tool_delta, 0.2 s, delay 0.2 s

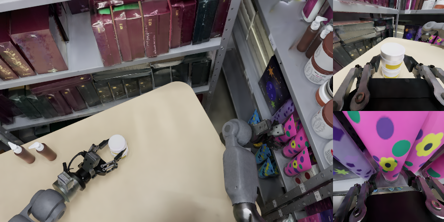R 466 1283 442, 75 64 18, 23 0 -97, 63. L -168 1104 350, 61 28 74, 77 0 -64, 60. Camera 1181, 0 92 40, 100 0 0

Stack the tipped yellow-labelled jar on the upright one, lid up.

R499500505500500500499 L499500500500500500459
